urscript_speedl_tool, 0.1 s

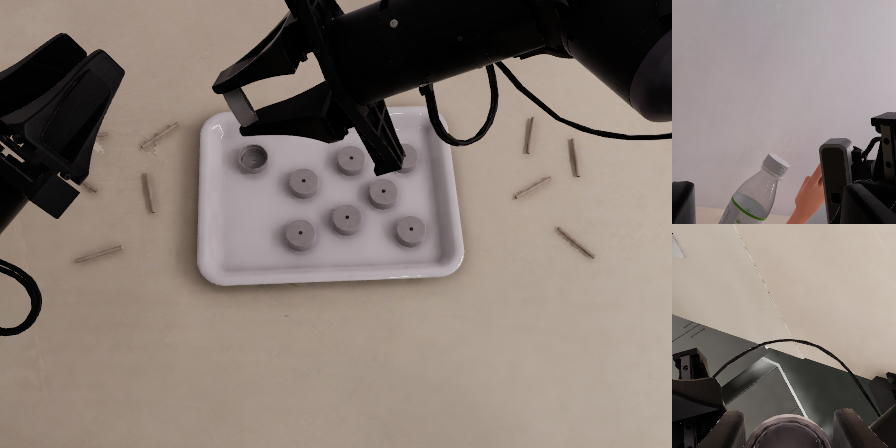R -48 434 295, -86 51 -3, 47 77 -44, 28. L -150 392 289, 59 -20 78, 62 -50 -60, 52. Camera 696, 2 91 42, 100 -3 0

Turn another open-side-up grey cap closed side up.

speedl(in_tool([-0.055, -0.100, -0.064, 0.44, -0.17, 0.13]), a=5) # right
rq_move(209) # right
speedl(in_tool([-0.029, 0.113, -0.027, -0.41, 0.02, -0.19]), a=5) # left
rq_move(121) # left
